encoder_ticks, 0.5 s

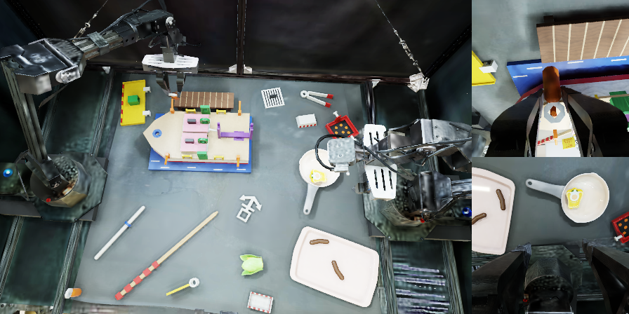R joints -5 -39 34 1 83 -4, 13 -276 233, 1 17 -99, 100 1 1, 57. L joints 53 25 -5 -13 85 -35, 286 193 92, -35 -1 -94, -1 -100 1, 18. Camera -208 -18 899, 35 2 -94, 6 -100 0
1989,1609,2440,2057,2995,1999,57,2653,2334,1988,1901,3013,1653,18

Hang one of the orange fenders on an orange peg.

1989,1609,2440,2057,2995,1999,58,2650,2327,2001,1902,3008,1653,5
